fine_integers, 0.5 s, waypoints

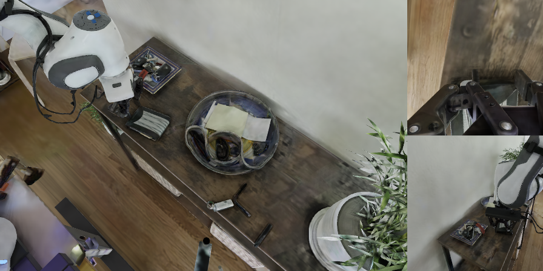R 505 26 23, 1 1 -100, 98 22 1, 48. Camera 307 -437 728, 35 29 -89, 65 -76 1
50518,2629,2265,19600,24513,239,4760

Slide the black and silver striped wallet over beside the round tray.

50882,1857,2023,19153,24918,-42,4749
